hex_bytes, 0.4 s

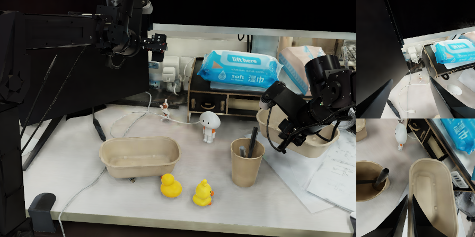R 239 501 691, -25 79 56, 67 -27 69, 6. L -86 373 873, 27 50 82, 95 0 -31, 77. Camera 610, 0 55 83, 100 0 0

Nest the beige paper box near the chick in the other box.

A607B86B17C483168AFCC8047FE7FE80080080018E
